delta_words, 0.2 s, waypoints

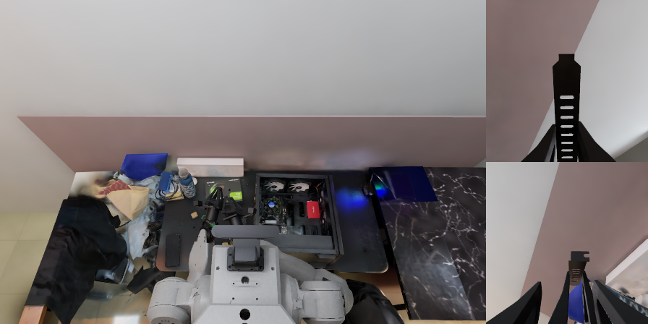R -74 1140 530, -29 -20 93, 35 89 30, 44. L -124 1154 586, 24 -38 89, -36 -89 -28, 18. Camera 1492, -1 84 54, 100 1 0

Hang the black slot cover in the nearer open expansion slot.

R right 3 up 2 away 3 tipaway 0 open 1 L left 2 up 5 tipaway 1 close 18
